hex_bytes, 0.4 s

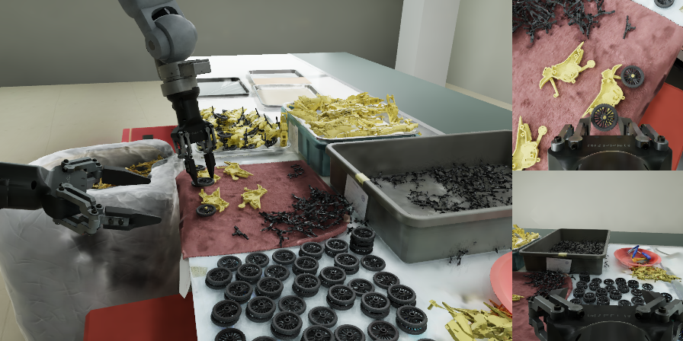R -121 235 463, 91 26 32, 32 1 -95, 102. L -111 377 836, 22 95 -23, -74 0 -68, 39. Camera 421, 0 39 92, 100 0 0

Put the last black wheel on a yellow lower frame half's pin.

8008008008008008000007E48348587F0806818B8F
